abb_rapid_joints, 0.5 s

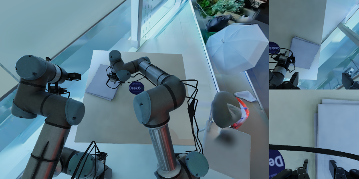R joints 115 -49 80 -120 -90 42, 592 140 34, 0 0 -100, 30 95 0, 47. L joints 73 -127 112 -102 -82 -16, 367 349 424, 47 1 -89, -2 100 0, 88. Camera -83 45 1087, 50 -2 -86, -1 -100 2
T_ROB_R: MoveAbsJ [114.9,-49.2,79.6,-120.2,-90.1,42.2], vmax, fine, tool0;
T_ROB_R: g_MoveTo 47.0;
T_ROB_L: MoveAbsJ [73.4,-126.6,112.1,-101.9,-81.8,-15.9], vmax, fine, tool0;
T_ROB_L: g_MoveTo 87.6;

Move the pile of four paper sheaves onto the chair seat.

T_ROB_R: MoveAbsJ [114.7,-48.9,80.1,-121.0,-90.1,42.4], vmax, fine, tool0;
T_ROB_R: g_MoveTo 43.6;
